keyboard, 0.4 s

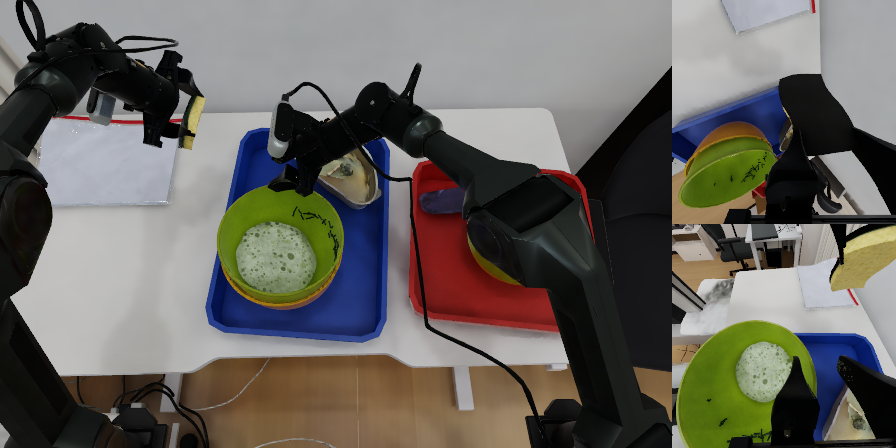R -97 626 416, -73 68 0, 3 4 100, 50. L -241 570 493, 28 89 36, 22 -43 88, 55. Camera 849, 0 89 45, 100 0 0

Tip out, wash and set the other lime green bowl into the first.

R> a2 f48 s5 k1 j1 L> x37
